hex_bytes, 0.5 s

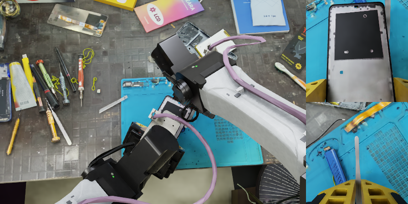R 113 627 235, 24 92 29, 86 -6 -51, 6. L 13 651 137, 30 78 55, 86 2 -50, 73. Camera 699, 0 94 33, 100 0 0

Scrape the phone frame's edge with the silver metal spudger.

7728127C980180E7FCFFF7FF7FD7FF800800800A95
